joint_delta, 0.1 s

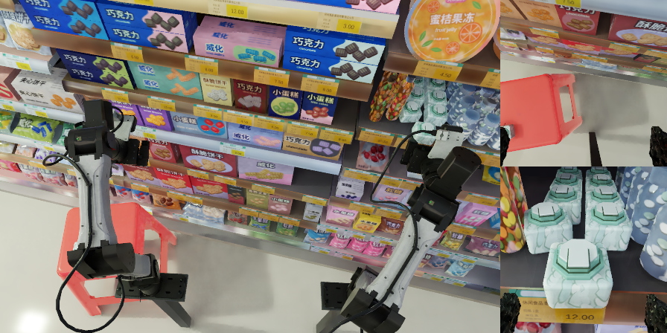R joints -33 55 72 -35 -21 -7, 292 -422 594, 94 -17 -29, -18 -98 1, 84. L joints 12 76 99 -84 5 12, 273 354 512, 47 1 -88, -2 -100 -2, 94. Camera -262 -10 1315, 54 3 -84, 6 -100 0

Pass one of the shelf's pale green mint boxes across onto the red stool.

R515522507504508496499
